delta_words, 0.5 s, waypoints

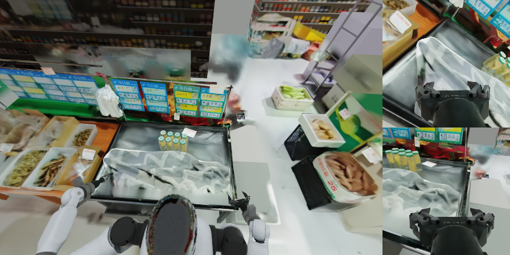R 316 1127 336, -15 56 81, 98 -2 19, 102. L -586 1084 433, 9 72 69, 84 -43 33, 88. Camera 1323, 1 77 63, 100 -1 0

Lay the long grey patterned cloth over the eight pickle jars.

L left 41 down 36 away 15 tipnear 7 ccw 16 tipright 9 close 5
